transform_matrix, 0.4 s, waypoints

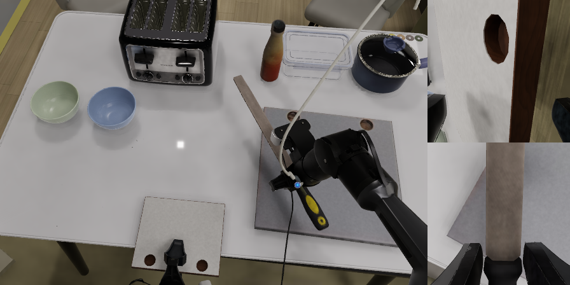R 324 -156 166, 20 11 -97, 45 -89 -1, 30. L 171 94 10, 84 1 -54, -54 3 -84, 81. Camera 6 3 866, 49 3 -87, 6 -100 0
right matrix: 0.868 0.455 0.199 0.324 0.441 -0.891 0.109 -0.156 0.227 -0.007 -0.974 0.166; gripper: 0.030
left matrix: -0.008 -0.538 0.843 0.171 -1.000 0.027 0.008 0.094 -0.027 -0.843 -0.538 0.010; gripper: 0.081

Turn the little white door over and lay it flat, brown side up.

right matrix: 0.870 0.451 0.199 0.325 0.437 -0.893 0.109 -0.157 0.227 -0.008 -0.974 0.165; gripper: 0.000
left matrix: -0.002 -0.534 0.845 0.177 -1.000 0.020 0.010 0.092 -0.022 -0.845 -0.534 0.006
